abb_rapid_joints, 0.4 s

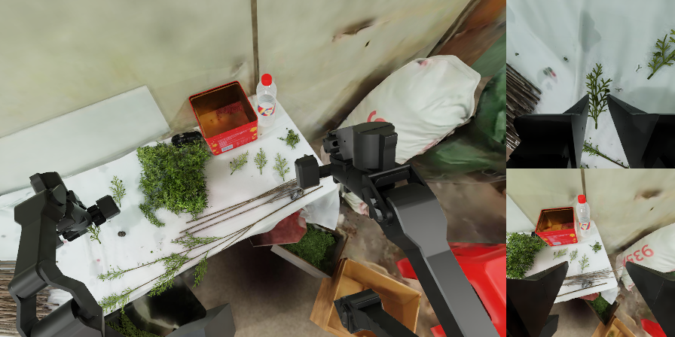R joints 0 71 73 -44 1 0, 354 -235 276, 74 -3 -67, -3 -100 1, 86. L joints 21 127 103 -58 -10 0, 418 421 47, 6 22 -97, 37 -91 -18, 25. Camera 149 -3 769, 40 -11 -91, -28 -96 0
T_ROB_R: MoveAbsJ [-0.4,71.4,73.2,-44.3,1.1,0.4], vmax, fine, tool0;
T_ROB_R: g_MoveTo 86.0;
T_ROB_L: MoveAbsJ [21.0,127.2,102.6,-57.5,-10.4,-0.1], vmax, fine, tool0;
T_ROB_L: g_MoveTo 24.9;

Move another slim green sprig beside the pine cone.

T_ROB_L: MoveAbsJ [21.0,128.5,99.7,-53.4,-10.4,-0.1], vmax, fine, tool0;
T_ROB_L: g_MoveTo 21.0;
